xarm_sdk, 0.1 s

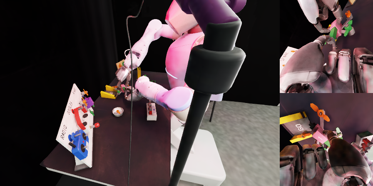R 493 3 100, 14 -20 -97, -86 -51 -2, 27, tips -51 -71 199, -48 -107 199, -28 -75 101, -8 -76 93, 11 -84 84. L 454 72 104, 65 -76 -10, -6 8 -99, 15, tips -44 84 192, -44 106 191, -28 79 96, -7 80 91, 13 87 82. Camera 236 816 597, 12 -82 -55, -99 -15 0
right.set_servo_cartesian([493.2, 2.7, 100.0, -178.8, -13.9, -59.3])
right.set_gripper_position(246)
right.move_thumb(-51.1, -70.9, 198.6)
right.move_index(-48.1, -107.4, 199.3)
right.move_middle(-28.2, -74.5, 100.8)
right.move_ring(-8.4, -76.0, 92.9)
right.move_little(11.3, -83.9, 83.7)
left.set_servo_cartesian([454.4, 72.4, 103.8, -95.7, 0.5, -139.6])
left.set_gripper_position(127)
left.move_thumb(-44.4, 83.6, 192.0)
left.move_index(-43.8, 106.0, 191.2)
left.move_middle(-27.7, 78.8, 96.3)
left.move_ring(-6.8, 80.2, 90.7)
left.move_little(12.5, 86.6, 82.2)

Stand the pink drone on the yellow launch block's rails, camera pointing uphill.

right.set_servo_cartesian([493.5, 2.9, 100.2, -178.7, -13.9, -59.3])
right.set_gripper_position(170)
right.move_thumb(-51.1, -70.6, 198.7)
right.move_middle(-28.1, -74.5, 100.9)
left.set_servo_cartesian([455.8, 69.5, 103.8, -95.6, 0.6, -139.7])
left.set_gripper_position(50)
left.move_thumb(-44.5, 83.3, 192.1)
left.move_index(-43.8, 106.1, 191.3)
